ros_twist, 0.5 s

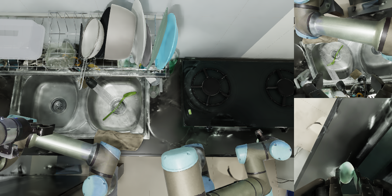R 230 -591 143, 17 -28 -94, 86 51 1, 27. L 265 411 458, 22 -17 -96, 21 97 -13, 87. Camera 179 29 1295, 23 -1 -97, 1 -100 2

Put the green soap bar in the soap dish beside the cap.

right_twist: {linear: {x: 0.095, y: 0.256, z: 0.094}, angular: {x: -0.14, y: -0.14, z: 0.75}}
right_gripper: {position: 0.000}
left_twist: {linear: {x: 0.000, y: 0.000, z: 0.000}, angular: {x: 0.00, y: 0.00, z: 0.00}}
left_gripper: {position: 0.087}
